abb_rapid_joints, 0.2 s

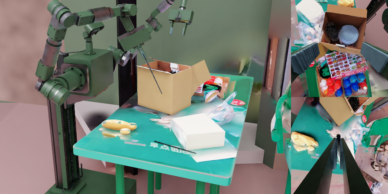R joints 62 80 -18 -87 146 62 -49, 325 -4 430, 24 46 -85, 82 37 43, 5. L joints -66 35 28 -70 -146 121 67, 364 520 465, -6 -43 -90, -99 16 -1, 86. Camera 947 -1676 847, -32 88 -34, 94 34 0
T_ROB_R: MoveAbsJ [61.6,80.0,-17.6,-87.2,146.5,61.6,-49.4], vmax, fine, tool0;
T_ROB_R: g_MoveTo 4.9;
T_ROB_L: MoveAbsJ [-66.1,34.9,27.8,-70.1,-145.7,121.3,66.9], vmax, fine, tool0;
T_ROB_L: g_MoveTo 85.5;

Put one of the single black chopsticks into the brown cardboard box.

T_ROB_R: MoveAbsJ [62.9,84.7,-16.1,-80.2,152.1,61.2,-39.3], vmax, fine, tool0;
T_ROB_R: g_MoveTo 0.0;
T_ROB_L: g_MoveTo 86.0;
